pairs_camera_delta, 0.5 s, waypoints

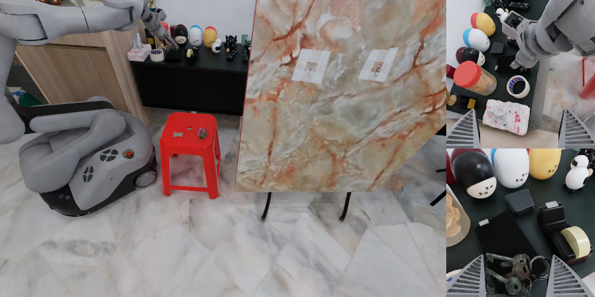R -336 -665 1352, 28 16 95, 86 40 -32, 92. L -559 -750 1118, 40 36 85, 10 90 -43, 119. Camera 801, 4 -68 -73

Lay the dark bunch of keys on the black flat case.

R: position x=+6 y=-3 z=+13 rotation rx=+0.2 ry=+0.1 rz=-0.1 grip=-5
